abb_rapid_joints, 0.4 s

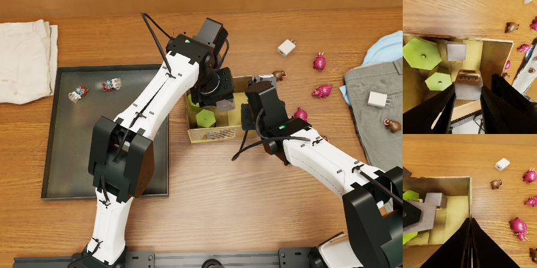R joints 25 95 51 -8 15 17, 386 -117 90, 66 2 -75, 5 -100 1, 4. L joints -29 128 115 -66 20 -37, 395 -28 113, 0 -39 -92, 10 -92 39, 40. Camera 17 29 898, 34 0 -94, -2 -100 -1
T_ROB_R: MoveAbsJ [24.9,94.5,50.8,-7.9,15.1,17.2], vmax, fine, tool0;
T_ROB_R: g_MoveTo 4.0;
T_ROB_L: MoveAbsJ [-28.7,128.0,115.1,-65.8,19.6,-36.5], vmax, fine, tool0;
T_ROB_L: g_MoveTo 40.1;

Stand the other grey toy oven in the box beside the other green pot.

T_ROB_R: g_MoveTo 0.0;
T_ROB_L: MoveAbsJ [-31.2,132.4,113.0,-64.1,15.6,-36.1], vmax, fine, tool0;
T_ROB_L: g_MoveTo 25.5;
